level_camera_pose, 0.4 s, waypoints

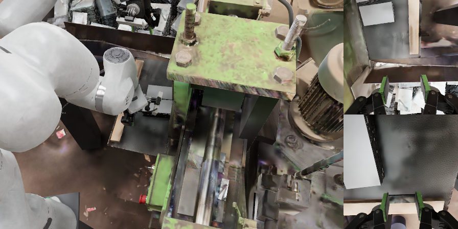R -144 931 510, 1 100 -1, -18 -1 -98, 48. L -105 751 766, 1 100 0, -98 1 18, 59. Camera 974, 0 87 49, 100 0 0
R464733377501600499482499402048 L474688442501600500402501518059

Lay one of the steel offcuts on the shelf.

R463739381500600500479500402007 L474688442500600500402500518060
